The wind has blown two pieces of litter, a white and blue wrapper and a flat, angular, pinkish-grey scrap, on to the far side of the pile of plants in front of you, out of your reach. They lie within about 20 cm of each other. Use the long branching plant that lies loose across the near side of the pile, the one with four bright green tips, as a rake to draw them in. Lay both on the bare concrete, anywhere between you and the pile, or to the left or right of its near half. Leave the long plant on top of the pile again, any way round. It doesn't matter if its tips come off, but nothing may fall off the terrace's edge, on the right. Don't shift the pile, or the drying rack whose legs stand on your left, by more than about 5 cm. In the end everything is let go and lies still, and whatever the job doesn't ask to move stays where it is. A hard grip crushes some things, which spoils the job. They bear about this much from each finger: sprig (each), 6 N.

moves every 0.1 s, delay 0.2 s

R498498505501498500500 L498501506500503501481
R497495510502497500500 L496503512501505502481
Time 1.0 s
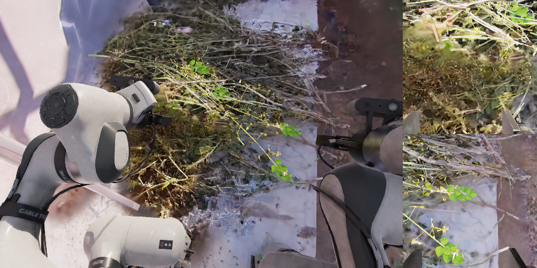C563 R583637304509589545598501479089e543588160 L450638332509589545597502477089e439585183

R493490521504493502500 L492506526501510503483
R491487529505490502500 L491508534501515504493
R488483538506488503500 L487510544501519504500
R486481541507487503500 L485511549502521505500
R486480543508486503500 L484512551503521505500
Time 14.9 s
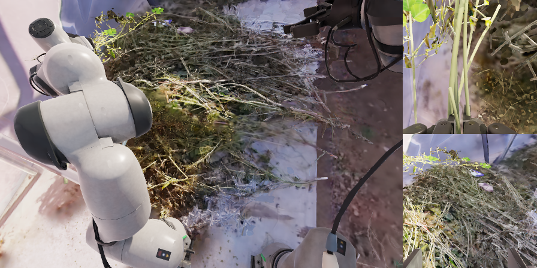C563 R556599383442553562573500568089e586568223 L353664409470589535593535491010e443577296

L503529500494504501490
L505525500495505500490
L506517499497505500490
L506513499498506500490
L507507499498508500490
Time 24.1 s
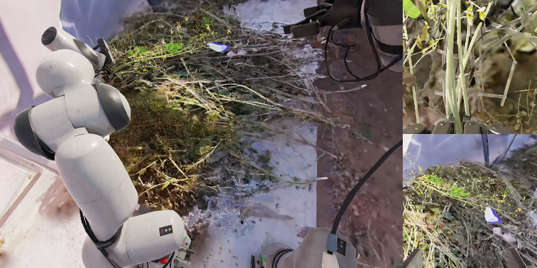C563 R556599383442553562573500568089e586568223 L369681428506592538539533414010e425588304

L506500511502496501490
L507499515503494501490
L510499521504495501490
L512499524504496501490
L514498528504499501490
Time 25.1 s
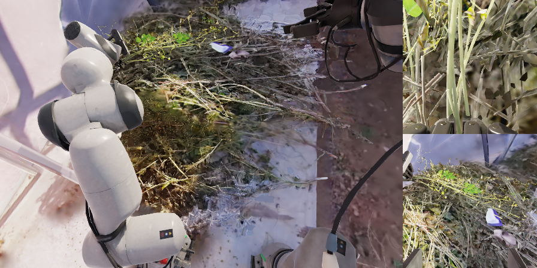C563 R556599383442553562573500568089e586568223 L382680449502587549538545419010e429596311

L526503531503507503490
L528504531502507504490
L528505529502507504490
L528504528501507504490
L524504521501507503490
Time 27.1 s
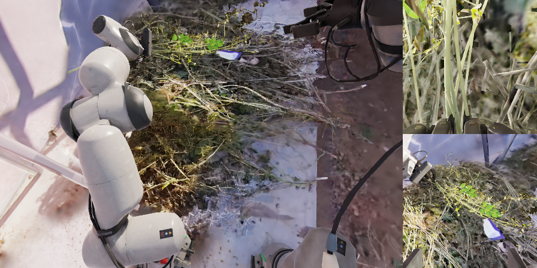C563 R556599383442553562573500568089e586568223 L413682458519585549488552415011e431600314

L497504471498504500490
L498504473498503500490
L500504481
L500504486498502500490
L500504492
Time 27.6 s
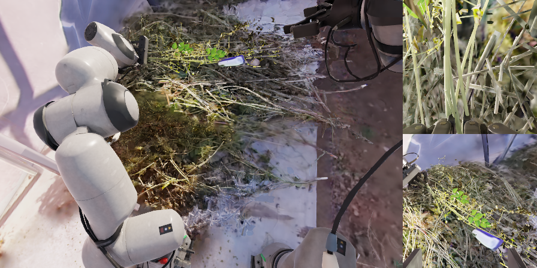C563 R556599383442553562573500568089e586568223 L413681446522585547483551416011e428590307

L500505495
L500505496
L500504496
L500504496
L500504496
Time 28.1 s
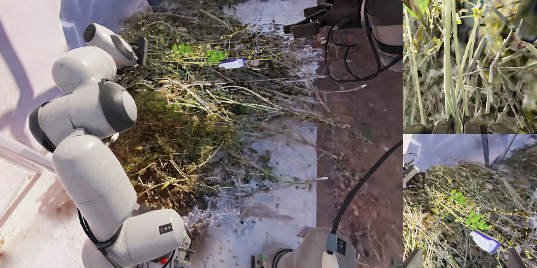C563 R556599383442553562573500568089e586568223 L413681445523586546482550416011e428589305

L500504497
L500503498
L500502498
hold
hold
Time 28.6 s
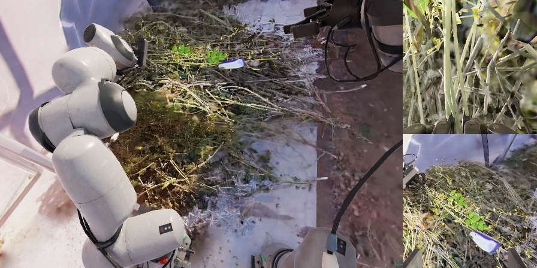C563 R556599383442553562573500568089e586568223 L413682444523586545482550415011e428588305

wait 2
L500500497
L499500495
L499500489499501501490
L498500484
L497500479498502501490
L495500477498502501490
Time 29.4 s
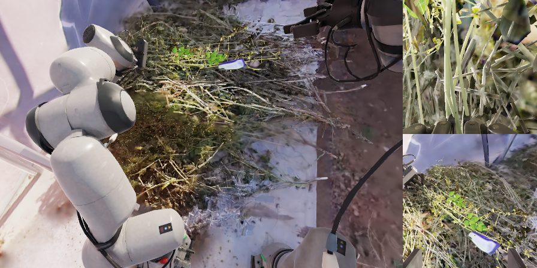C563 R556599383442553562573500568089e586568223 L412682440523587544481548414011e428586303

L495500480498502501490
L496500482498502501490
L497500488
L497500491
L497501496
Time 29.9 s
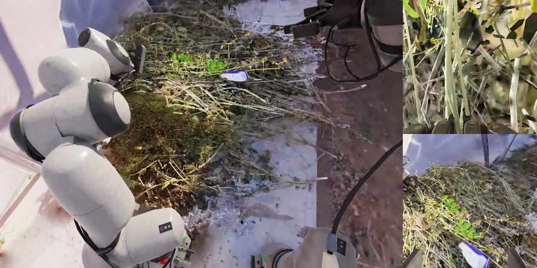C563 R556599383442553562573500568089e586568223 L411682431523589540478545413011e428581299

L497501499
L498501500
L498500501
L498500501
L498500501
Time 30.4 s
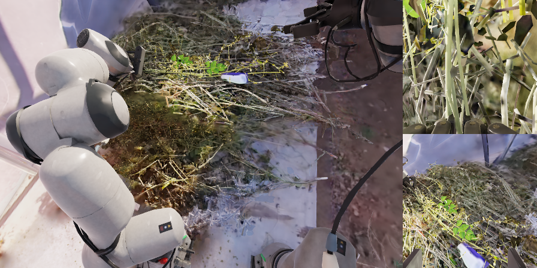C563 R556599383442553562573500568089e586568223 L411682430523589540478545413011e428580298

L498500501
hold
hold
hold
hold
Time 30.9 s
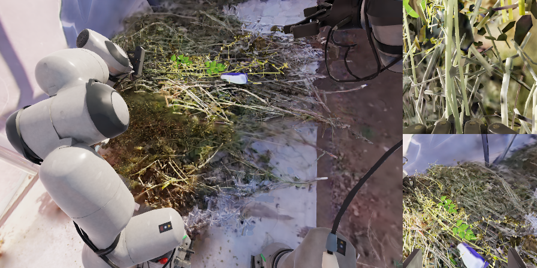C563 R556599383442553562573500568089e586568223 L411682430523589540478545414011e428581298

R503501499 L500500503499499500490
R507503499 L500499505499498500490
R516507499499499499500 L501497510498495499490
R522509499 L502496514497493497490
R529511500499498499500 L503493517497492495490
R530513500499497498500 L504490518497492494490
R532514499498497498500 L504486517497492493490
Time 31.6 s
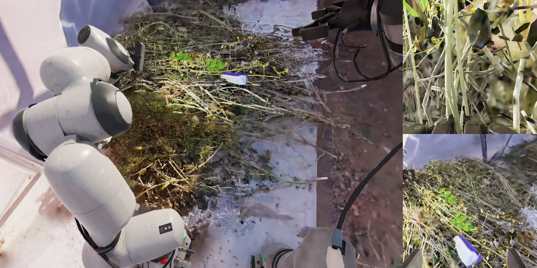C563 R565603383443555561573500569089e588568224 L411682434523589539488542410011e429583301

R532512499498498499500 L504483516497492491490
R532513499499498499500 L504480515498492490490
R532514500499497499500 L505478515499492490490
R532514500498497499500 L505475514499492491490
R532512500498497499500 L504473513499492491490
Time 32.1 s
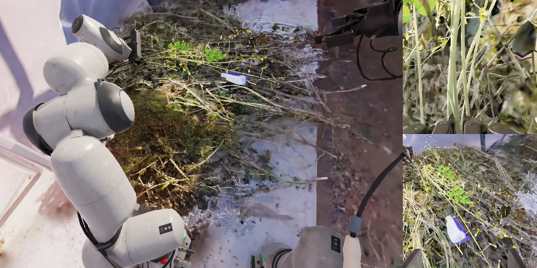C563 R583611382443559557570499571089e592571228 L411675440530588538507538408010e427587304

R532512500499497498500 L502475512499491492490
R532514500499497498500 L502478511500491493490
R533514500 L504485510500490495490
R533514500498498499500 L504489509500489497490
R533514500498497499500 L503493509501488499490
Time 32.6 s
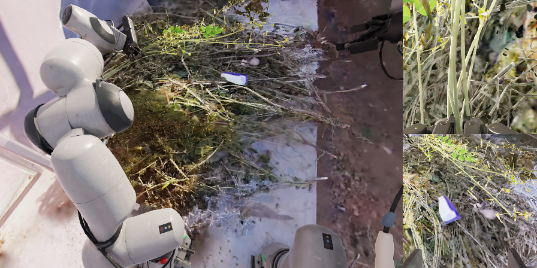C563 R600618382443562553568499574089e600577232 L412667444535585541526533409010e427588305

R531513501498497498500 L504496507501488499490
R532513501499498499500 L503501505501489500490
R533514500498498499500 L503502505501490501490
R529512500498497499500 L503507504500491501490
R524511501499497499500 L503511502499493501490
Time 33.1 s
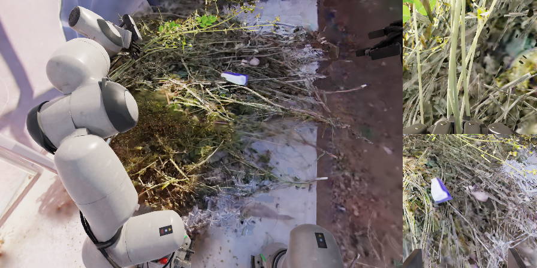C563 R618626381443565550565500576089e608585238 L412668447526584547543534416010e430588305

R515506501 L501516502499495502490
R510505500 L500520501499496503490
R504502500 L500520501498496503490
L499518500498497502490
L499512500499497501490
